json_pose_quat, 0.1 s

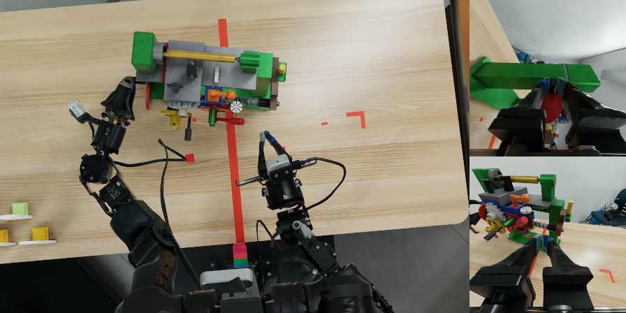R 319 -73 210, 96 20 -18, 20 -98 -1, 0. L 458 195 193, 91 -41 -3, 3 0 100, 14. Camera 175 0 1470, 8 -1 -100, -9 -100 0
{"right": {"position": [0.319, -0.073, 0.210], "rotation": [0.067, -0.765, -0.076, -0.636], "gripper": 0.000}, "left": {"position": [0.458, 0.195, 0.193], "rotation": [0.587, 0.600, 0.391, 0.377], "gripper": 0.014}}

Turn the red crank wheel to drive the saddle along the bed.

{"right": {"position": [0.319, -0.073, 0.211], "rotation": [0.067, -0.764, -0.076, -0.637]}, "left": {"position": [0.453, 0.194, 0.198], "rotation": [0.593, 0.597, 0.386, 0.377], "gripper": 0.000}}
